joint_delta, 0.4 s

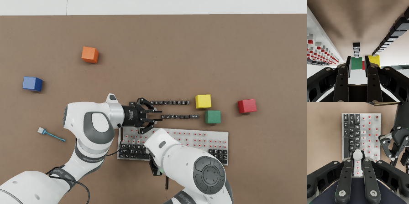R joints 42 -4 3 -134 22 145 -57, 370 20 128, 2 35 -93, 100 -7 0, 15. L joints -15 18 -20 -123 -84 140 -48, 493 -12 44, 2 -83 -56, 100 1 2, 28. Camera 457 4 867, 11 0 -99, -1 -100 0

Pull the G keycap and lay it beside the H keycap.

R500504501495502507497485 L537364517363529423494501
